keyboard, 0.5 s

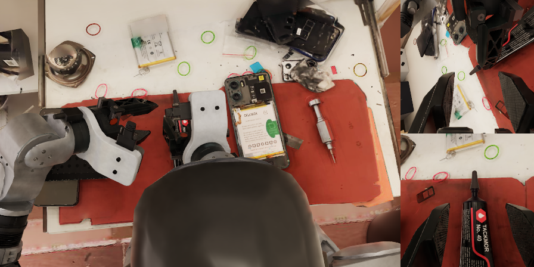R -25 684 208, -31 63 71, 95 27 18, 53. L -73 630 185, 70 62 34, -30 70 -65, 41. Camera 731, 0 97 26, 100 0 0

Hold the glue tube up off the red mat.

R> a6 f10 s2 k1 e1 x6 L> x1
